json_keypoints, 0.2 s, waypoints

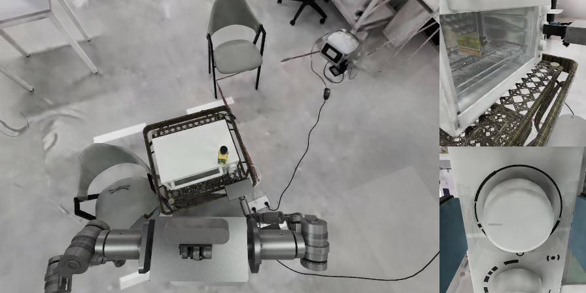R 353 -145 179, 95 31 1, -31 95 0, 54. L 108 231 224, 76 -64 -6, -65 -76 -2, 82. Camera 59 -47 1412, 34 -1 -94, 0 -100 2
{"right": {"points": [239.1, -182.4, 177.4, 364.6, -180.5, 179.2, 341.9, -110.4, 178.9]}, "left": {"points": [16.4, 308.3, 231.5, 74.9, 192.0, 223.5, 140.8, 269.8, 225.1]}}

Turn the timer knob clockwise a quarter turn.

{"right": {"points": [230.2, -185.7, 175.7, 355.7, -183.7, 177.5, 332.7, -113.1, 176.8]}, "left": {"points": [16.5, 308.2, 231.5, 75.0, 192.0, 223.5, 141.0, 269.8, 225.1]}}
